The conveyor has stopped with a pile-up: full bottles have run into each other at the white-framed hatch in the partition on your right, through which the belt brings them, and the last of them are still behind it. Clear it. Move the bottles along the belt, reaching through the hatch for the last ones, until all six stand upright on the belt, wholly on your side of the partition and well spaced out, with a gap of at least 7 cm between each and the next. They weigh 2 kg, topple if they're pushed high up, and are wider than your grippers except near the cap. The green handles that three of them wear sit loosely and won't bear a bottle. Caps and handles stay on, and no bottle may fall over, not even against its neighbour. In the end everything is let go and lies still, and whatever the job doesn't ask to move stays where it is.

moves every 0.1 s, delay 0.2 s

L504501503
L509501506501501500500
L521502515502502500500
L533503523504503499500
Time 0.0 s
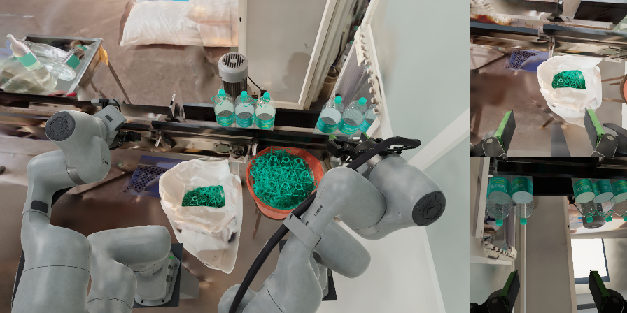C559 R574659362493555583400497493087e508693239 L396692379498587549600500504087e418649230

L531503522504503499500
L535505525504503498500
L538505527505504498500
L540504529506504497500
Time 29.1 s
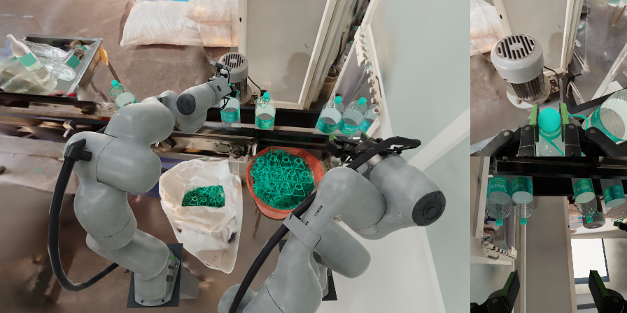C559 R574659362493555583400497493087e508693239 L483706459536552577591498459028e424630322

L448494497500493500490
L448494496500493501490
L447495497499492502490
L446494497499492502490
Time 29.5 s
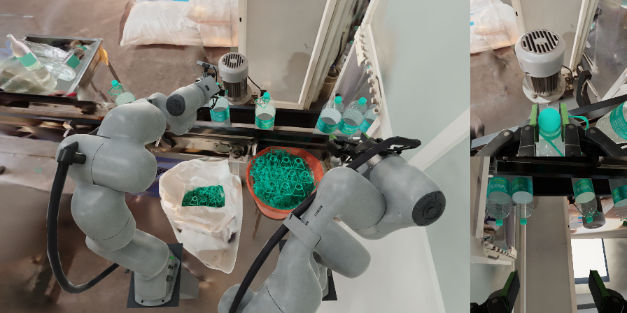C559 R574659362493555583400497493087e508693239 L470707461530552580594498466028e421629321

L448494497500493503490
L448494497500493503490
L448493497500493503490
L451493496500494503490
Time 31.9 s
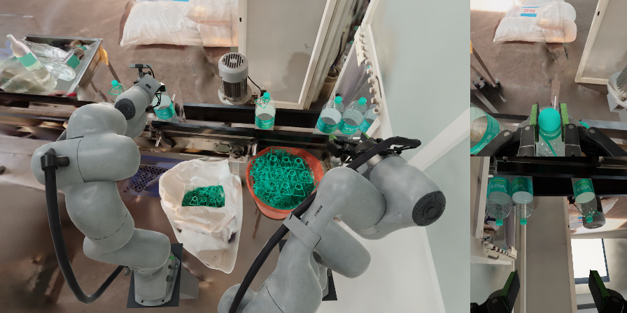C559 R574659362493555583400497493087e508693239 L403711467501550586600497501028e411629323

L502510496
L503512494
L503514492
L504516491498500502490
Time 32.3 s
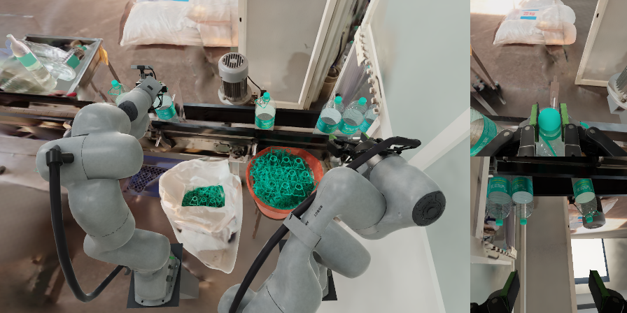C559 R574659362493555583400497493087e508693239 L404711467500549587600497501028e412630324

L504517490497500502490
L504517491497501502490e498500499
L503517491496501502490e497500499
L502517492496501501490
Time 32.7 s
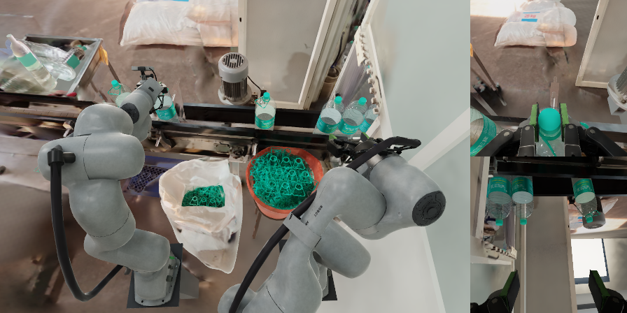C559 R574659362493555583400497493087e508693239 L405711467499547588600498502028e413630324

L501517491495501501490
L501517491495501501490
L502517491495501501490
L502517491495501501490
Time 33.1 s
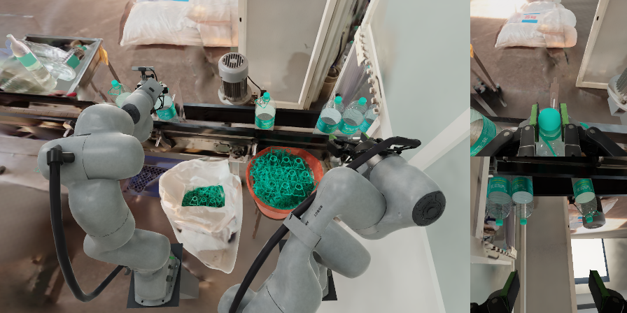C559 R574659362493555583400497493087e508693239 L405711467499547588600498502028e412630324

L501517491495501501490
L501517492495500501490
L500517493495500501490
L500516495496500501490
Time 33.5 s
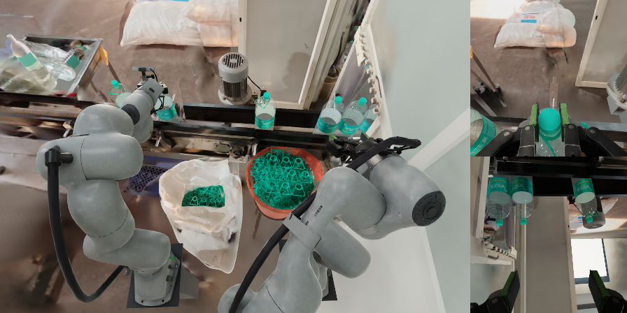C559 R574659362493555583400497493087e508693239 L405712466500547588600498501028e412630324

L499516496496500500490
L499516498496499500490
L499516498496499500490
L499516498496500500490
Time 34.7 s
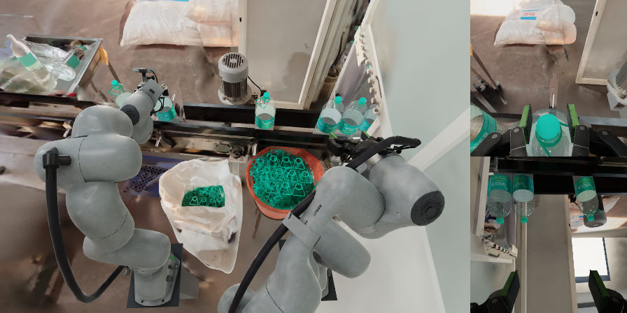C559 R575658364495553584400499495087e507692240 L405713465500549587600499501059e412629322

R514500551502510500500e490467521 L500493476502500500516
R515502552502511500500 L501491462502500500505
R514503538501508500500 L502491465
R513503535501508500500 L512490462501502499500
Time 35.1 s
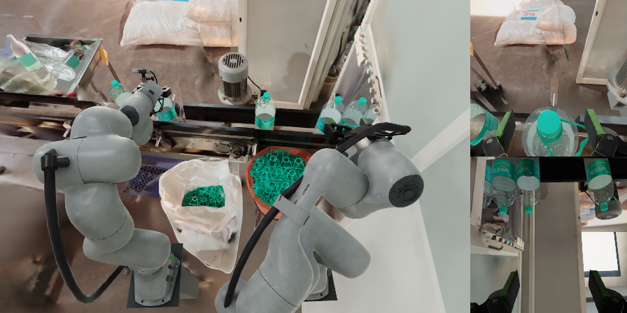C559 R576657377503550587400500504087e506687244 L405712461500548588600500501087e411628319

R511502533502508501500 L520489461501503499500
R508500533503507500500 L524489463501504499500
R508503536503508500500e500474514 L533490469501505500500
R509504537503508500500e500471516 L540491475501506500500
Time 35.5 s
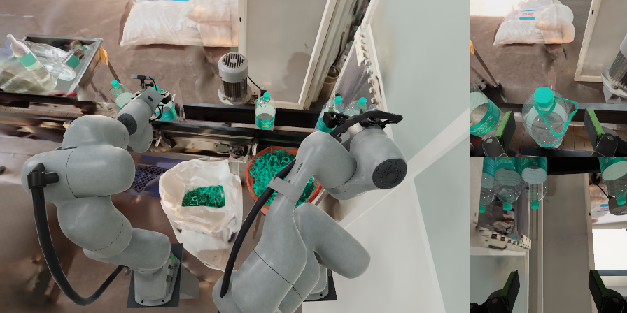C559 R579658387510548587401501511087e504681248 L409710451502548587600500498087e411625311

R508505537502507500500 L542492482501506500500
R506507538502507501500 L545493487500506499500
R505508539502507501500 L546494490500507499500
R506508537503507501500 L544494492500506500500
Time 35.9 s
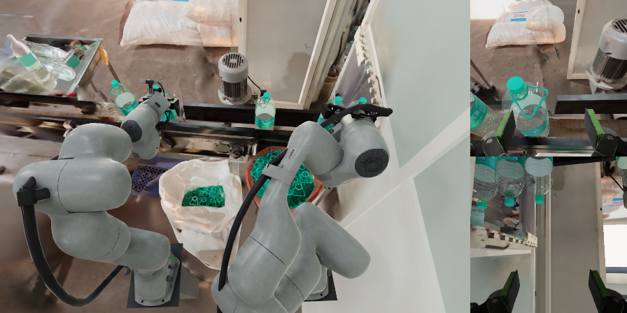C559 R580661396517545588402502518087e503676252 L421708445507548587600500492087e412624304

R507510537503508500500 L544493493500507500500
R508511537503508500500 L545493493499507500500
R507511535502507500500 L543493494499507499500
R508513534502507500500 L543492494500508499500
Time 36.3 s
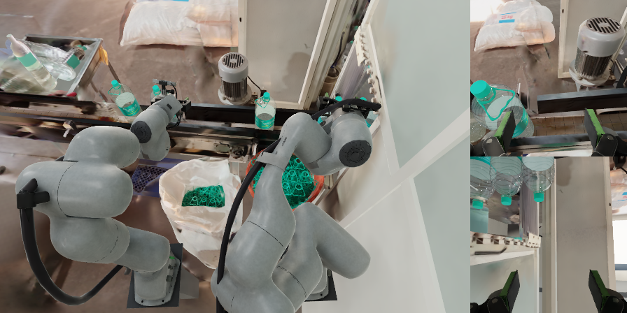C559 R581664405523542588403502525087e503670257 L435707442514549586599501483087e413623302

R508514534503507500500 L545491495500508499500
R508515532503507499500e495480535 L544492496500508499500
R508517530503507498500e494482536 L547491497500509499500
R509518529503507498500 L548490499500509499500
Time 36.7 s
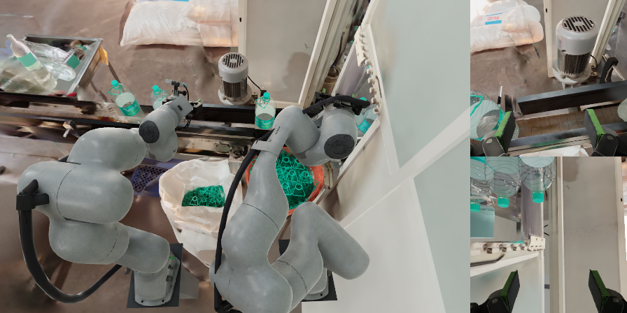C559 R581669414529540587405501532087e501666264 L448707440521550584597501475087e414623301

R509517526502507498500 L547489500500509499500
R509518524502507498500 L549489501499509499500
R509518523503507498500 L550489501499509498500
R509518521503507498500 L548490502499508498500
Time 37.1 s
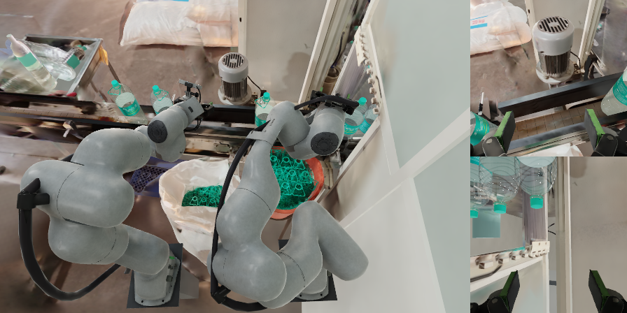C559 R582676420536537586408501538087e499664272 L461706437528551581594502466087e415623300

R510519519503507498500 L549491502499508498500
R510519517503507498500 L551492503499508498500
R510517515503507497500 L550493504499508498500
R510517512503507497500 L552494505499508498500
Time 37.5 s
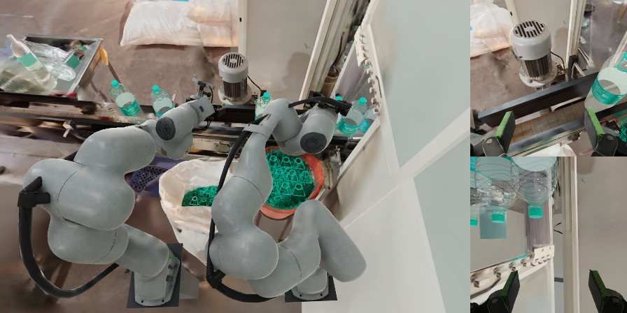C559 R583683425541534584410500544087e496664281 L474703435536552578590503457087e416623300

R511516509503507496500 L553496506499507498500
R510514507503507496500 L551498508499507498500
R511512504504508495500 L554500508499507498500
R511511502505508494500 L555500509499507498500
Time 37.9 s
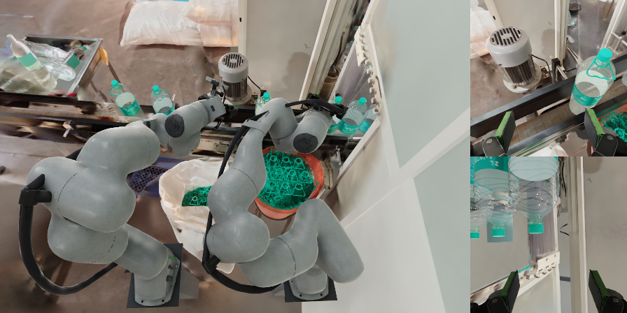C559 R585691429546534582413499550087e492668288 L488701432542552574586503450087e417623301

R511509501505508494500 L553500510499506498500
R511507499505508494500 L553500512499505498500
R511504498505507495500 L549500514499504498500
R510502498505506496500 L544500516499503497500
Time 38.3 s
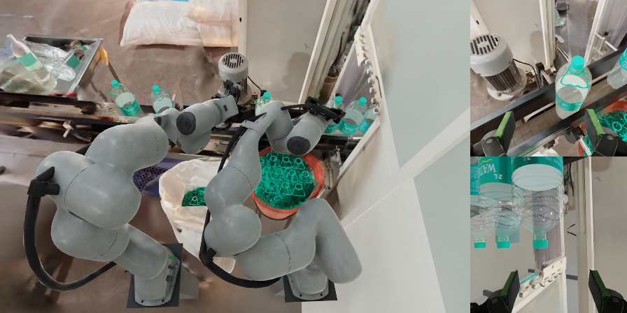C559 R587698429552531579417499555087e490673293 L501700430547553571582503443087e420624304

R509500498504506496500 L538501516499502497500
R508498499504505496500 L532502517499501497500
R507497499504504497500e493523508 L527503518499500497500
R507496500504504497500 L523503518
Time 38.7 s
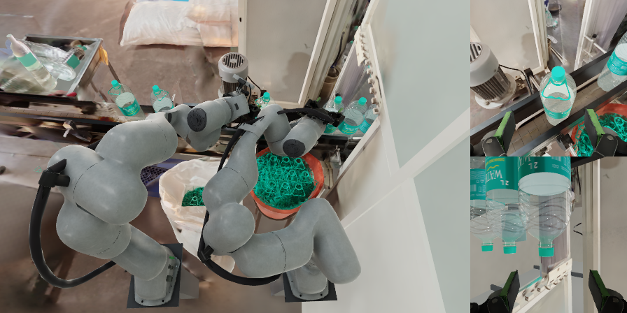C559 R588701428556529577419500559087e488677295 L510699431550553569580503440087e423625307

R507494499504503497500 L521503519
R507494499504503497500 L519503519499500499500
R506494499504503497500 L517503520
R506494499503503497500 L516502521
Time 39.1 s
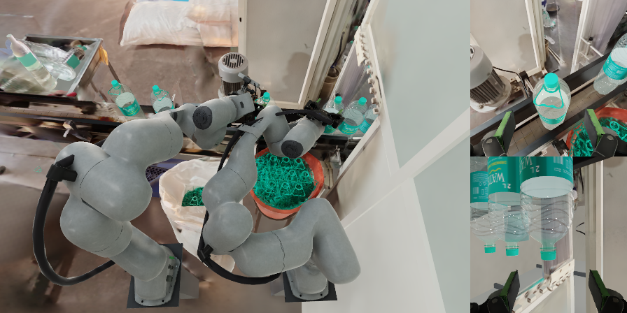C559 R589702428557528577420499560087e487679296 L514699432550553568580501440087e425626309

R506494499503503497500 L515503519
R506493500503503497500 L512504518
R505493500503502497500 L510504516
R505493500503502497500 L509504514
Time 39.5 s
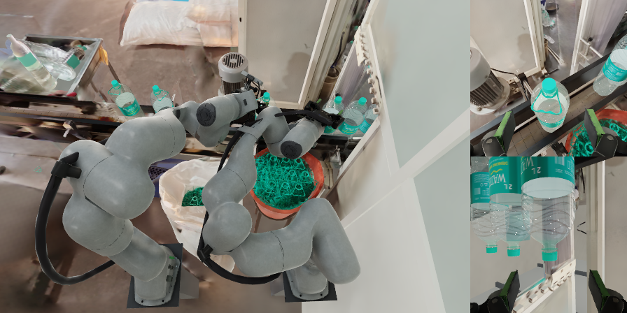C559 R589702428558528576421499561087e487680296 L516699434550554568580501440087e426626310

R505493500503502497500 L509504513
R505493500503502497500 L508503513
R503495501502501498500 L508504512
R502496500 L506503509
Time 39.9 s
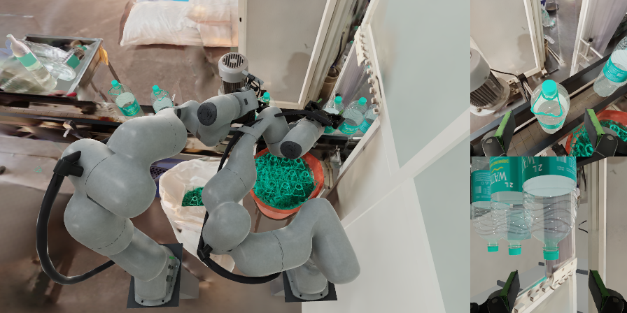C559 R590701428559526576421499562087e486682297 L517699435550554568580501440087e427627312

R500498500 L504502505
L501499502
R499502500 L499497499
R499503500 L498496498
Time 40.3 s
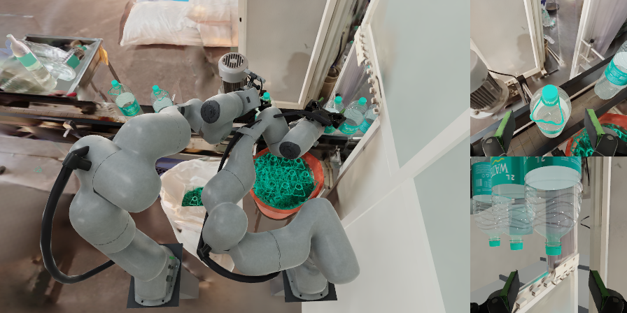C559 R591700428561523576422500563087e486685298 L519701438550554568580500440087e428628314

R499503500 L498497497
R499503500 L498498497
R499502500 L498499497
R499502500 L498499496
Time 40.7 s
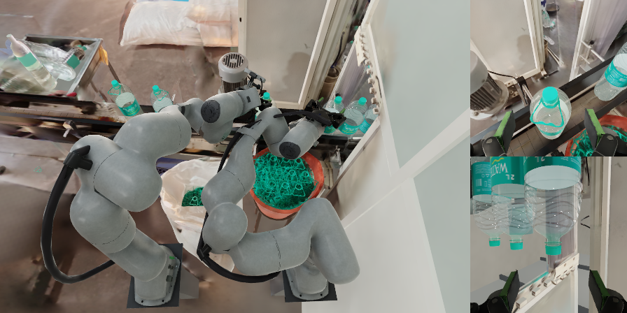C559 R591700428561523576422500562087e486685298 L519700438551553568580500440087e428628315

L498500496
L498500497
L497500497
L497500497
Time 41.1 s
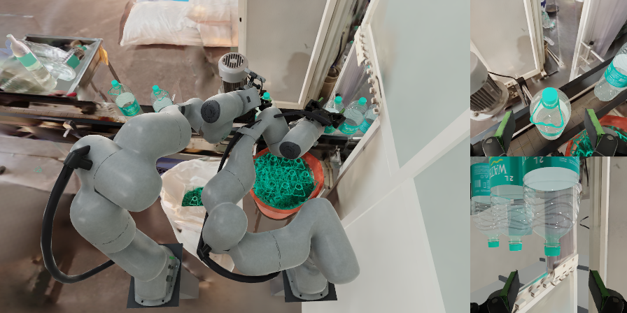C559 R590700428560524576422500562087e486685298 L519700438551553568580500440087e428628315

L497500497
L497500497
L497500497
L498499498
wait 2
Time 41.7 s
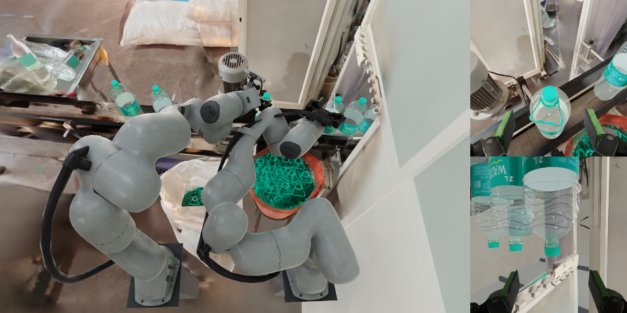C559 R591700428560524576422499562087e486684298 L519700437551553568580500440087e428628314

hold
hold
hold
hold
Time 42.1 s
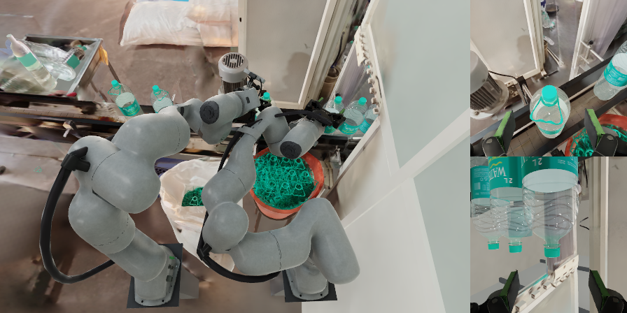C559 R590701428560525576422499562087e486683298 L519699437551553568580500440087e428628314

hold
hold
hold
hold
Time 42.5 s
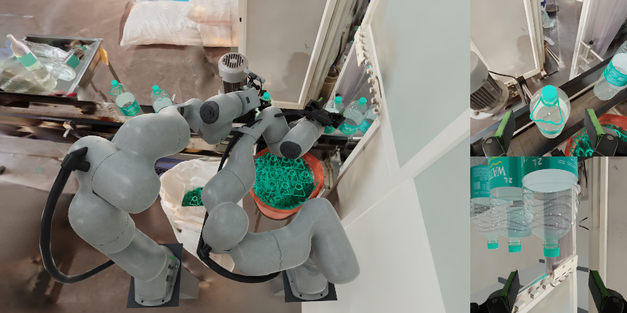C559 R590701428560525576421499562087e486683297 L518699437551553568580500440087e428628314

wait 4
R509502509500500500478 L508509511500501500478
R518505519500500500478 L516517521500501500478
R524506525500500500479 L520521528500500500479
R531506533501501499476 L528526537501500499476
R532504538502501497483 L532527542501500499483
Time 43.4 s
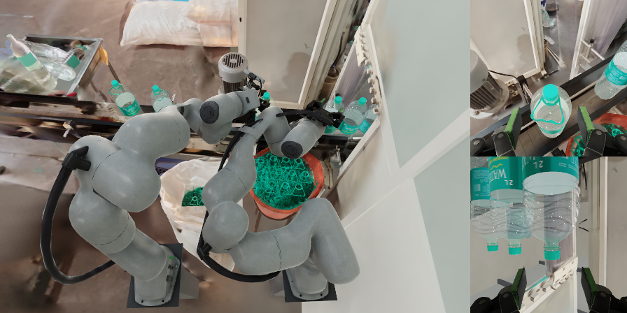C559 R592703429559527576421499561065e486684301 L519702439550554568580500440065e429629316

R528503538503501496483 L533524540502501499483
R522503534503501496500 L530519535502501498493
R516504528502500496500e502530537 L526514530
R509504521502500496500e502522525 L520507521
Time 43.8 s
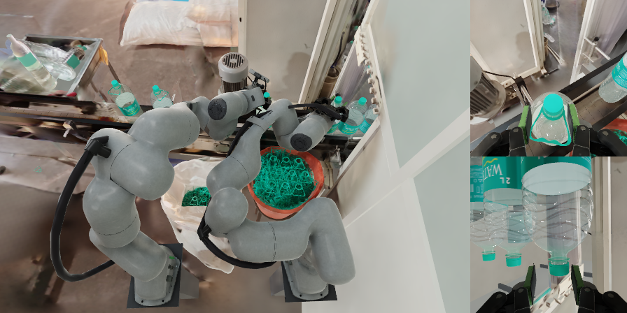C559 R601704437559528575422498562048e487686311 L524709447550555567580500440049e434633324

R504503515502499497500 L516503514
R502502511502500498460 L512500509502500499460
R502502509502500498460 L510499507502500499460
R502502508502500498460 L510500506502500499460
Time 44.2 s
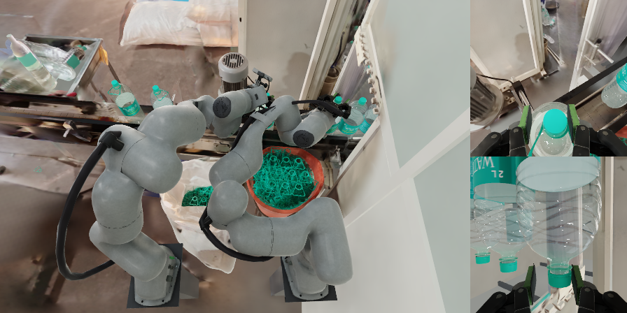C559 R602704440560527576422499562047e487689316 L527711451551554567580500440048e437636328

R503502506502500498468e501508508 L508500506501500499467
R504502504501501498472e501507508 L507501506501500499473
R505502503501502498472 L507500505501500499473
R504490501500502499472 L504487501501500499474
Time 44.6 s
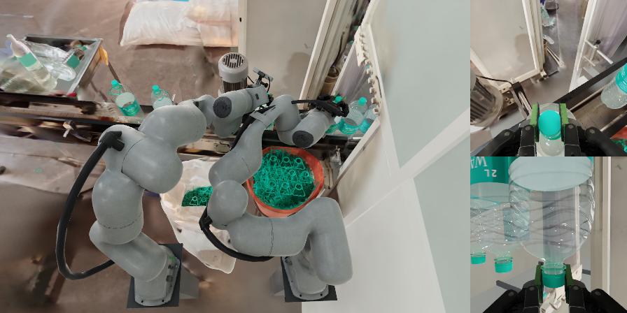C559 R601704441559525577421499561028e487689316 L527711451551554567580500440027e437636328

R502479499 L500473497
R501479499 L499473497
R501480498 L499473497
R501479498 L498474496
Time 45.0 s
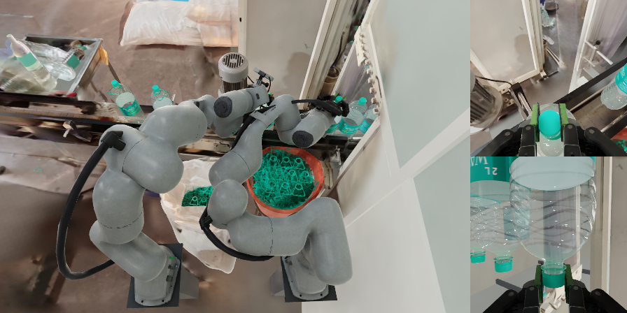C559 R602704441559526576421501561028e487689317 L528711451551554567580500440026e437637329

R501479498 L498474496
R501479498 L498473496
R501479498 L498474497
R501479498 L498473498503500498490
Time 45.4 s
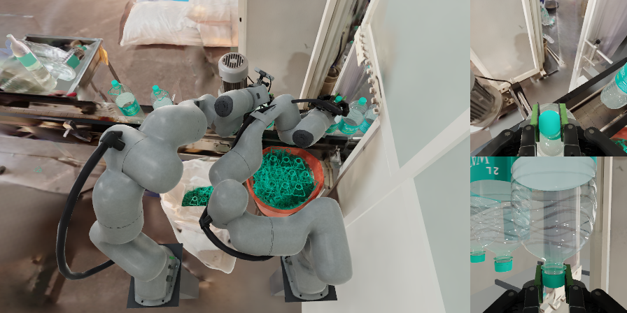C559 R602704441559526576421501561028e487688317 L528711451550555567580500440026e437636328

R501479498503501499490 L499474498504500498490
R500479499503501498490 L499475499504500498490
R499480500503501497490 L500479500504500498490
R497483501503500497490 L500485501503500498490
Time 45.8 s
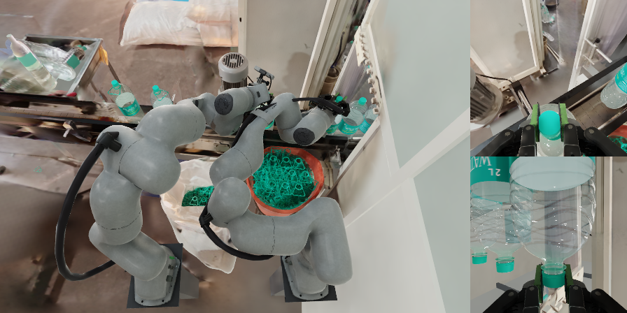C559 R602703441559528575422500562028e488685317 L528708450550556566580500440026e436635327

R497487502503500497490 L501493501
R497492503502499498490
R499497503 L502504502
R499500502 L502505502
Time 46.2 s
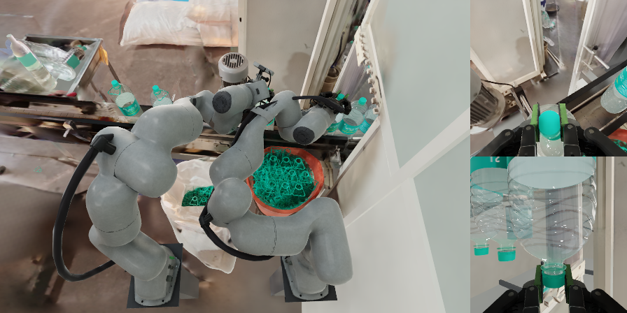C559 R602699440560526576422499563028e488683316 L527703449551553568580500440026e435634325

L502504503
L503503503
L503503503
L503502503
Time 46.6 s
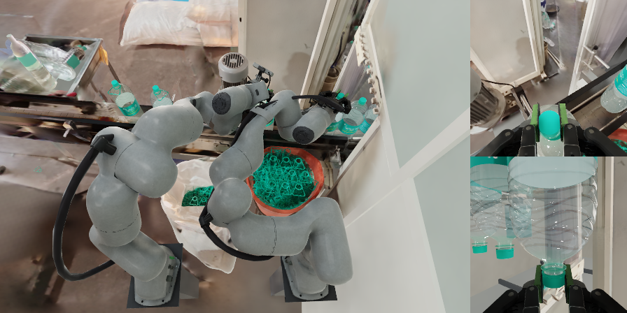C559 R602699441560525576422499562028e488683316 L527703449551553568580500440026e435634325

L503502503
R501502501 L503501503
R502502500 L502500503
R503501499 L502498503
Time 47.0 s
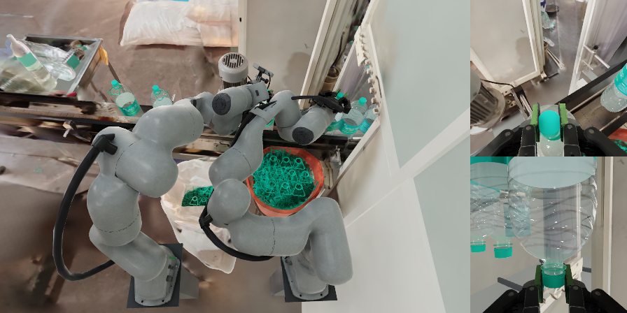C559 R601698441560524576421499562028e488685316 L527704449551553568580500440026e435634325

R500500499 L499497504
R496498500500500500490 L495495504
R483498503499497500490 L485494506500498500490
R470497506499494500490 L476494508500497499490
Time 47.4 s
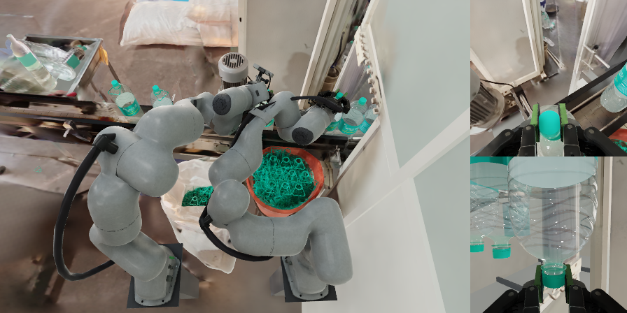C559 R601699441560524577421500561028e487686315 L527705450551553568580500440026e435634326

R456497508499490499490 L467494509500496499490
R447497509499486499490e493507468 L461494508500494499490
R446497508499485499490 L461495504500494500490
R447497506500486499490 L460496498500495500490
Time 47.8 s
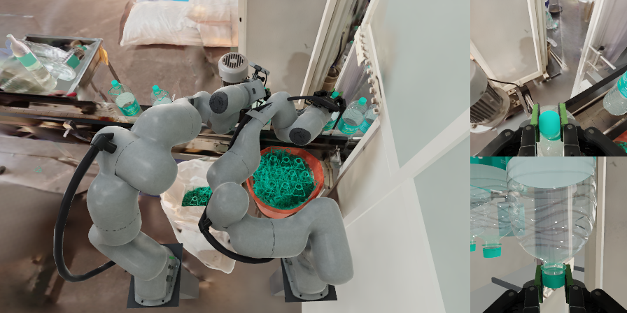C559 R593699444555525580417501556028e487687312 L521704454549552570582500443026e434634326

R450497502500487499490 L457497495499495500490
R454497500499488499490 L455496493499495500490
R454498500499488499490 L453495493499494500490
R453498500500487500490 L453495491499494500490
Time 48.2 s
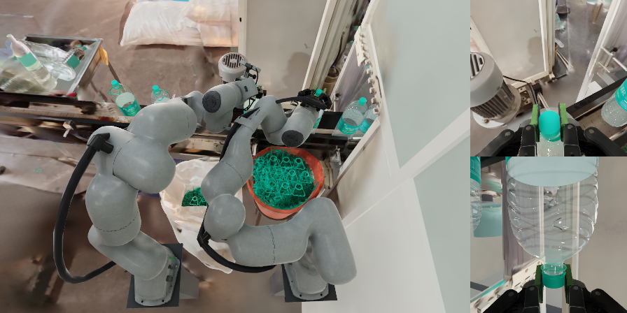C559 R577699447543524587410502544028e485689304 L512705457545552573585500447026e432634326

R455498500500488500490 L455495490499494500490
R455498499500488499490 L454495490499494500490
R455498499500488499490 L454496490499494499490
R456498500500488499490e502493478 L456496490499495499490
